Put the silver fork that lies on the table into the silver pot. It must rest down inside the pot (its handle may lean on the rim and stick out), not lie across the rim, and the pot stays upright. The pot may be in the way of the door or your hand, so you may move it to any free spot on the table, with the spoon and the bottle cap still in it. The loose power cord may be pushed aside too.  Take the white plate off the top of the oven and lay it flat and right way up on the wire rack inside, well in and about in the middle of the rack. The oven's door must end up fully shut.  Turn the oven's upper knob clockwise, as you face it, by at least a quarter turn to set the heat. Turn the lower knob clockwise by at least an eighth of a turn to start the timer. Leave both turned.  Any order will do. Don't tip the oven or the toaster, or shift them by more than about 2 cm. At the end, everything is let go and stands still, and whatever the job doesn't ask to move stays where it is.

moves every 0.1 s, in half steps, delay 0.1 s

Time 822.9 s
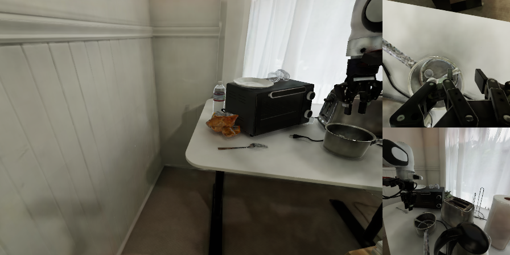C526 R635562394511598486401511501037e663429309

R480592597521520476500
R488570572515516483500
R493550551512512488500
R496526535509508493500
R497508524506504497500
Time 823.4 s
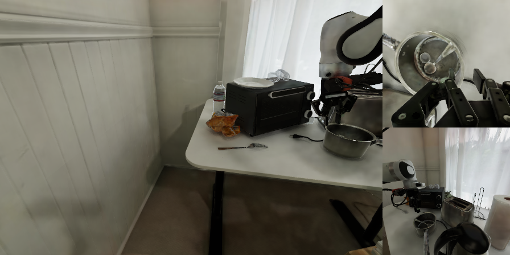C526 R633577408523597494404523513035e657433330

R498498515
R499494513
R500496512
R501496510
R500496507
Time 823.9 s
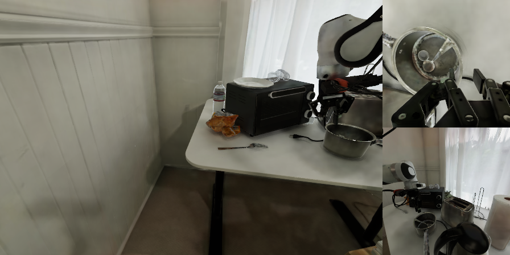C526 R632577409523597495404524514035e657434332

R500496507
R500496507
R500496507
R500496507
R500498507
R500498504
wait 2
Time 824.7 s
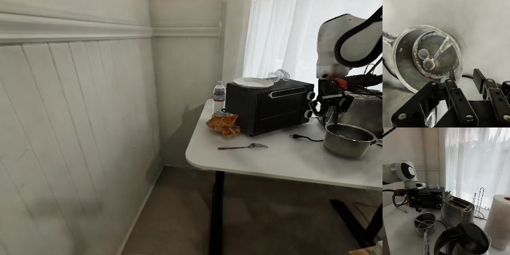C526 R632577410524597496404524515035e657434332

hold
R503510502
R506522501
R512542500
R515562498
R517570494
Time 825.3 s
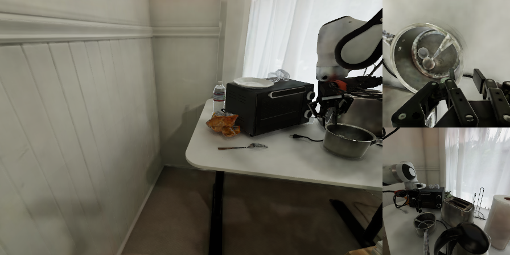C526 R633579411524597497404524515035e657435334

R518570492
R517556491
R514540492
R510522494
R509510496
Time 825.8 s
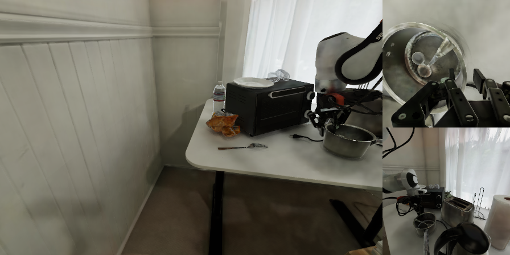C526 R635590410524597496404524515035e656438341

R509504496501502498465
R509502496501502498465
R509502496500500500467
R508504495500500500477
R508504495500500500487
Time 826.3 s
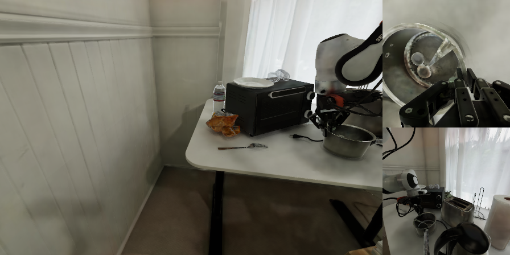C526 R635590410524597496404524515010e656439341

R508504495498500499491
R508504495498500499491
R508504495498500499491
R508504495
R508504495
R508504495
R508504495
R506504494
R503504495
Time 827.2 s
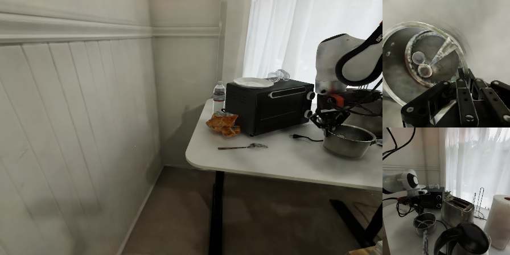C526 R636590411524597496404524516008e656439341

R501498494
R501494494
R501482494
R501470494
R501460494
R500452493
R500452493
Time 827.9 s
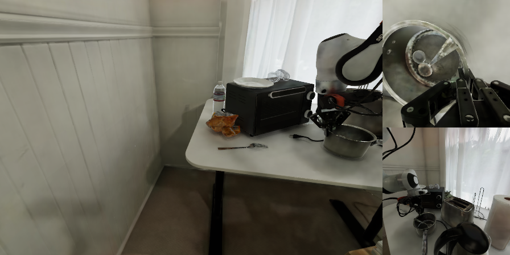C526 R636590411524597496404524516008e656439341

R499454490
R499460490
R498464487
R498466487
R498466487
R498466487
R498466487
R498466487
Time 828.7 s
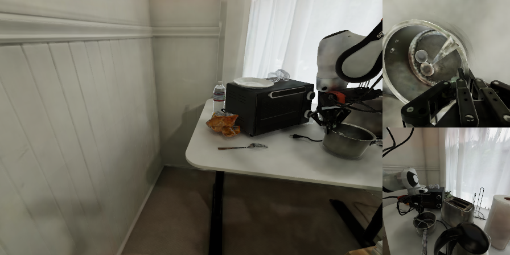C526 R636588411524597496404524516008e656438340

R499468490
R498476492
R500488493
R500496496
R500502496
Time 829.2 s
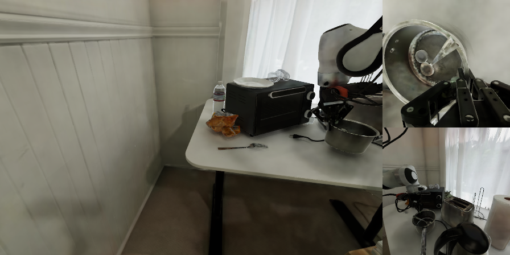C526 R636583410524597496404525515008e657436336

hold
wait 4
R508498495500504500491
R518498490500508500491
R543494474500520500491
R567492461502532501491
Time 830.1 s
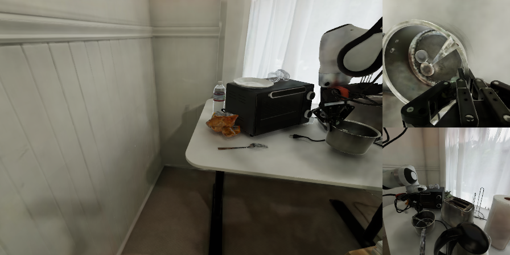C526 R637584409524597495405525517008e657436335

R587502451503542499491
R596514448503546499491
R569524462504534500491
R538530478506520501491
R512530495506512501491
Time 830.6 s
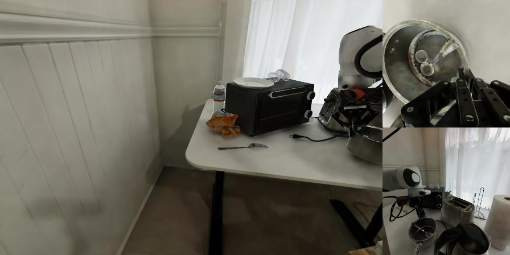C526 R651585400523597488410526535008e660434332

R500528507506506501491
R499524513507504500491
R500524516507504500491
R501522514507502500491
R501520514505502499491
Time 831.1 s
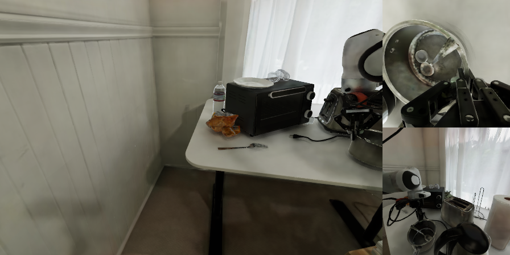C526 R651587398522597488411525538008e661434332

R504518514
R502516515
R502516515
R502516515505502499491
R502516515
R502516515
R502516515
R502516515
R504514514
R503512511
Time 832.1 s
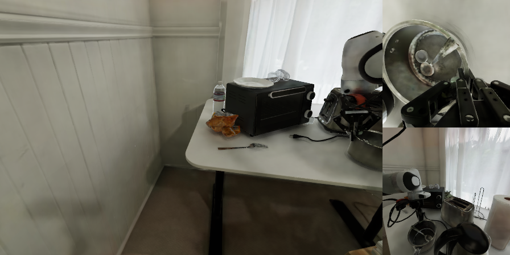C526 R652589399522597489411525539008e661434333

R500508507
R500508507
R500508507
R499508506
R499508506
R499508506
R499508506
R499508506
R499508506
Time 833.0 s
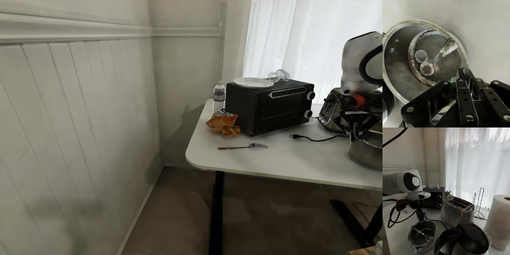C526 R652589399523597489412525540008e661435334

R499506506
R500504504
hold
hold
hold
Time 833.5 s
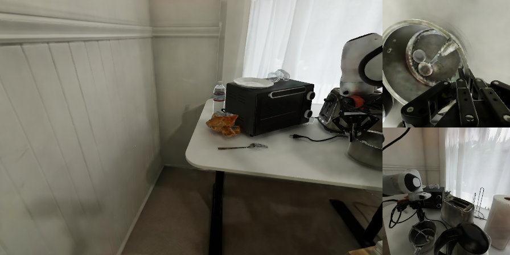C526 R652590400522597490412525540008e660435335

hold
R500500500500500500524
R500500500500500500524
R500498500500500500523
R498498499500500500514
R498498499500500500505
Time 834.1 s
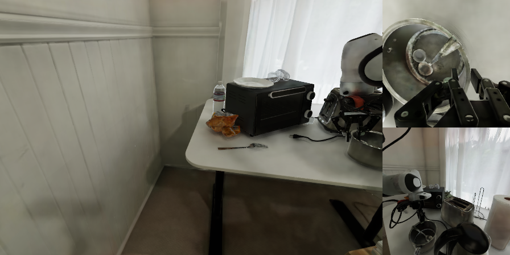C526 R652590400522597490412525540029e660435335

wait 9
R497488498
R496480500
R489452503
R485426502
R452414499502510497500
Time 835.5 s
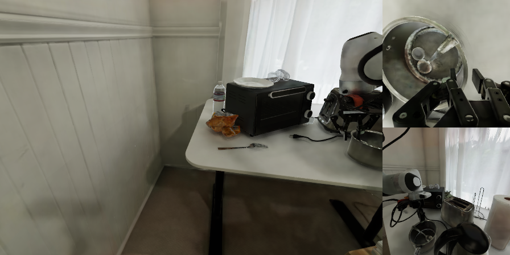C526 R651588402522597491412524540031e660435334

R419414496506520494500
R373434490511532490500
R342454488514542488500
R324476487514546488507
R321490492516546489507
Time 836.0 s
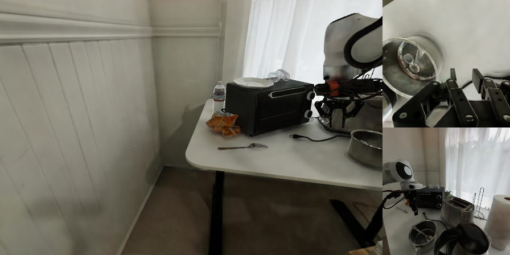C526 R632576403526597496420524555032e657433328

R323506500515548490508
R325518508515548490500
R329528515516548489500
R327534521518548490500
R328540524519550491500
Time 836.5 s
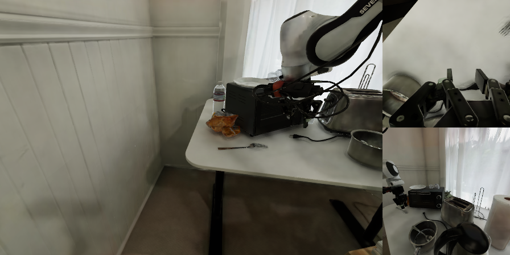C526 R597576402528596501440517579041e645438334

R330544527521552492500
R353546529521550492500
R376548533522548494500
R415542533517538494500
R447534531513530494500
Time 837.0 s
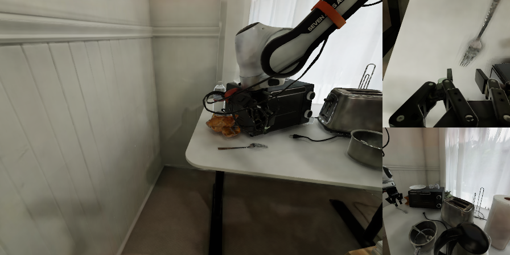C526 R567582404530595507467504594041e629449344

R474520524508520495500
R492508518503512495500
R503500511500506496500
R506498506500504496500
R506498501
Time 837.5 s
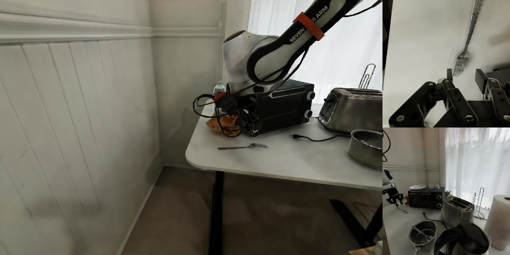C526 R561586407531595508477500597041e624455347

R507498500
R507498500
R507498500
R507498500
R507498500
R504500500
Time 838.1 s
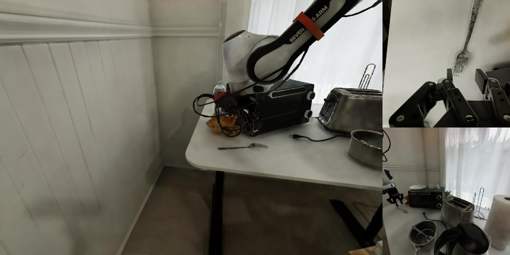C526 R562586408532594508477500597041e624455347

hold
hold
hold
hold
hold
hold
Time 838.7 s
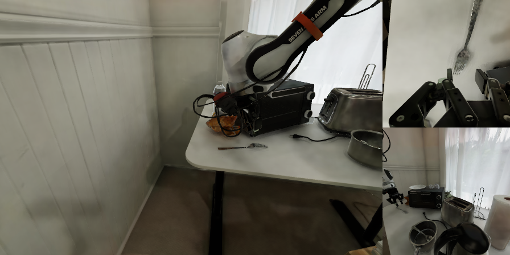C526 R562585408533594508478500597041e623455347

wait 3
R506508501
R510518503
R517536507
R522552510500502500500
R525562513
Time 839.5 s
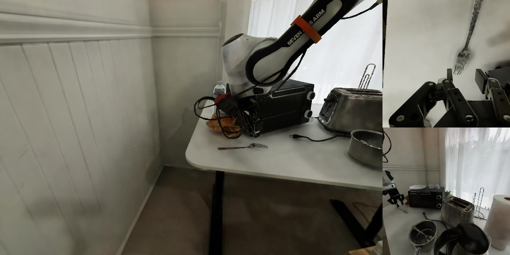C526 R564588408535594507478501598041e623457348

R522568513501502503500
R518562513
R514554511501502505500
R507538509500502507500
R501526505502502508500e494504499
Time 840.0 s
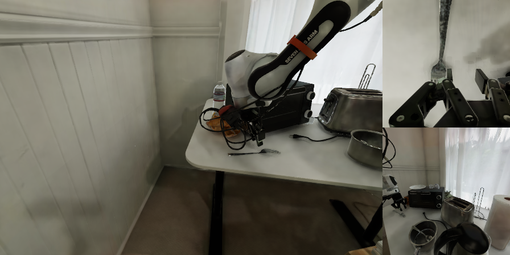C526 R569599410537593506480502598041e621461351

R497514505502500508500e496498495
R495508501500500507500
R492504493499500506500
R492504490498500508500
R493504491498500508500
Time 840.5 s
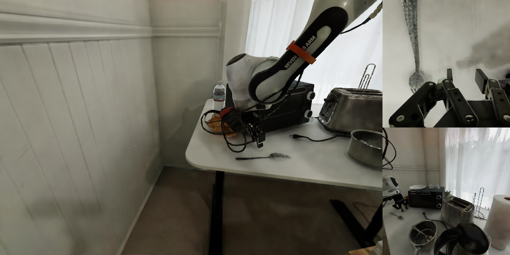C526 R570601412537593507480500598041e620462351

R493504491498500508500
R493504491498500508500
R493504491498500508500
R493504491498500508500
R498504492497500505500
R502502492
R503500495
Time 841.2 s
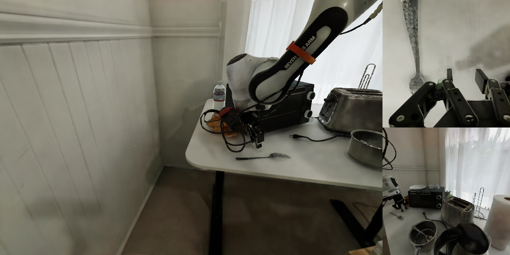C526 R569601411535594507481500598041e620462351

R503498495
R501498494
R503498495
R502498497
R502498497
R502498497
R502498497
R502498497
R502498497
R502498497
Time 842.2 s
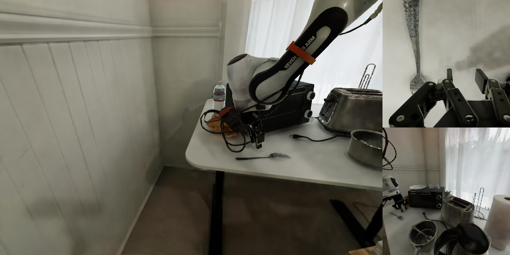C526 R569601411534594506481500598041e620462351

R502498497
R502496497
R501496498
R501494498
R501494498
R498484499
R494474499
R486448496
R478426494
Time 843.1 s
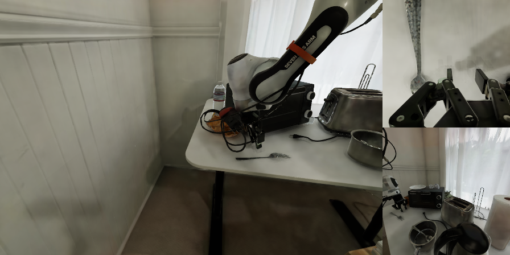C526 R568601411533594506480501598041e620461350

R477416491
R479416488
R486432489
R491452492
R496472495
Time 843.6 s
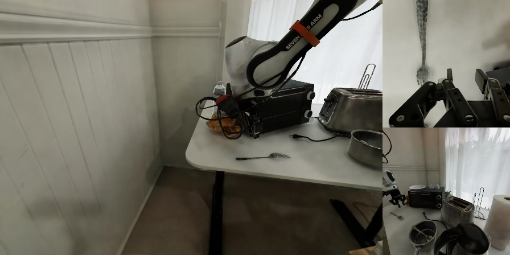C526 R564589410532594508480499598041e622456347

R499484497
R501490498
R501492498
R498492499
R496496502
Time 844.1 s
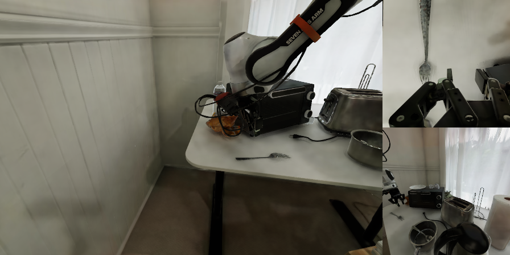C526 R564586409533594507480500598041e622455346

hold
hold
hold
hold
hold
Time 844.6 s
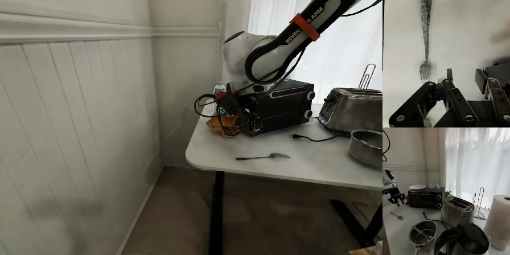C526 R564586409534594507480500598041e622455346

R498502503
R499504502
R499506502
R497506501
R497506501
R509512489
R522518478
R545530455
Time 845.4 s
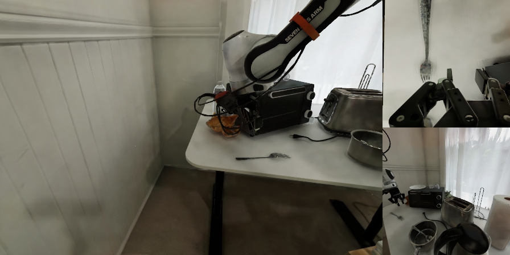C526 R564585409534594506480501598041e623455346

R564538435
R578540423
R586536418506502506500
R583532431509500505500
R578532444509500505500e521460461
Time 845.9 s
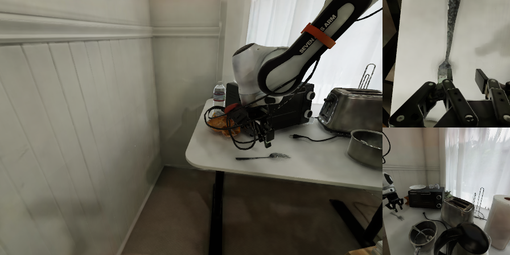C526 R574594399536593502481505598041e624453345

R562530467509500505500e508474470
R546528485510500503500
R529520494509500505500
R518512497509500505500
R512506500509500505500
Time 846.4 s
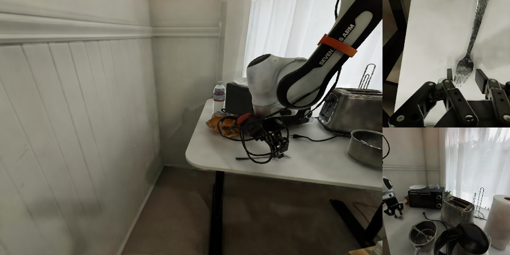C526 R583600393535594503481504598041e625451343

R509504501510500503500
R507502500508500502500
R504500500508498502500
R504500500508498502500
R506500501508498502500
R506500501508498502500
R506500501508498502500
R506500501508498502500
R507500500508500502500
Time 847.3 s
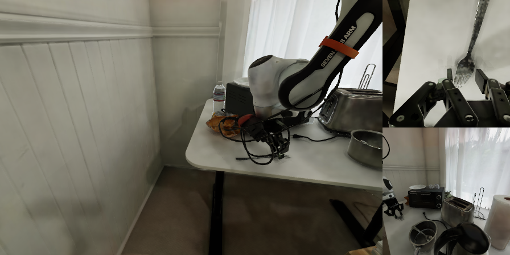C526 R583601393535594504481503598041e625451343

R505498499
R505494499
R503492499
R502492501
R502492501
